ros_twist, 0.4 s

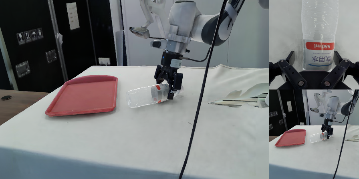R 408 -38 22, 21 19 -96, 65 -76 -1, 89. Camera 244 767 391, 30 -87 -38, -95 -30 -8

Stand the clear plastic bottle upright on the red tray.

twist: {linear: {x: 0.000, y: -0.001, z: 0.001}, angular: {x: 0.00, y: 0.00, z: 0.00}}
gripper: {position: 0.089}
